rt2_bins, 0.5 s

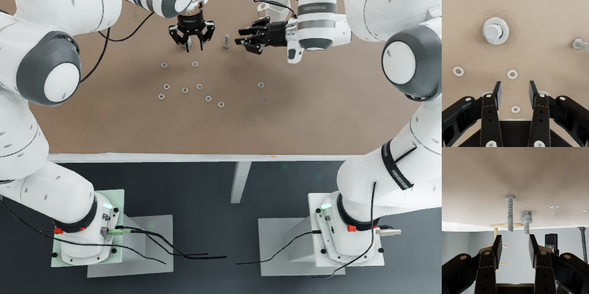R 533 -75 79, 28 85 -44, -95 32 2, 37. L 493 73 76, -7 -4 -100, 12 -99 3, 41. Camera -219 6 985, 37 -2 -93, 0 -100 2

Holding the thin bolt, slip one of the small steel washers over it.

0 130 134 110 128 128 128 146 125 124 109 129 126 126 133
